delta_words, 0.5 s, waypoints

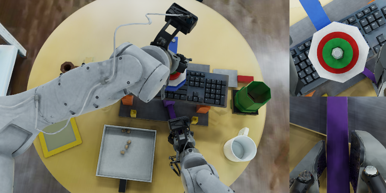R 121 886 175, -19 57 80, 97 0 23, 22. L 85 574 316, 41 72 56, 80 2 -60, 70. Camera 918, 0 95 31, 100 0 0

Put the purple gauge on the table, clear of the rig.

R right 34 up 17 near 172 ccw 19 tipright 1 close 22 L right 0 tipaway 0 open 1
